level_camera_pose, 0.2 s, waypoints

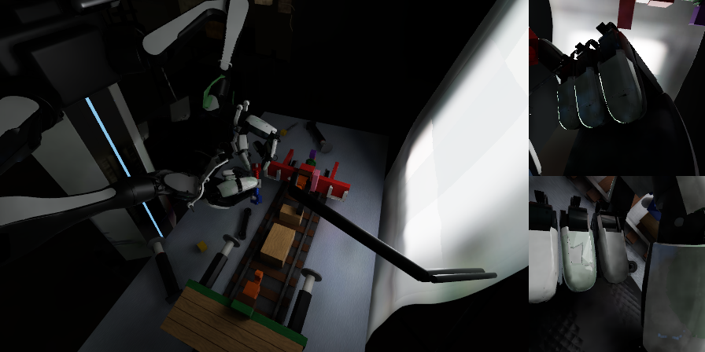R -28 512 449, 97 0 -25, -11 -88 -46, 20, tips 39 92 67, 40 46 71, 23 74 8, 39 72 -5, 53 72 -17. L -22 484 492, -5 15 -99, 100 -3 -5, 22, tips 28 -97 73, 31 -48 73, 20 -74 9, 32 -73 -5, 47 -73 -20. Camera 679, 0 73 68, 100 0 0
R493628362597500475489412454020t500500500i500500500m500500500r500500500l500500500 L495621373495515401600497495022t500500500i500500500m500500500r500500500l500500500

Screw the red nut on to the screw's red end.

R492628364597495474483413454000t500501500 L494621373501514401599511503000
